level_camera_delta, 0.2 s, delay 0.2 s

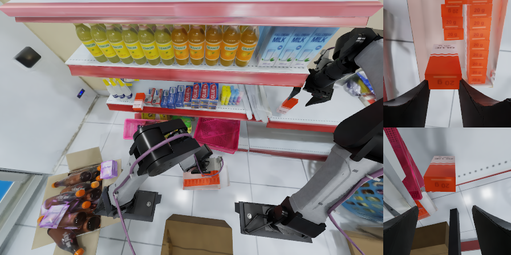R 443 443 353, 7 96 27, 90 5 -43, 71. L 9 745 128, 38 92 3, 0 3 -100, 36. Camera 976, -4 89 46, 100 4 0

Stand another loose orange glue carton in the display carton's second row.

R504499519502499492501 L487514491498498508493
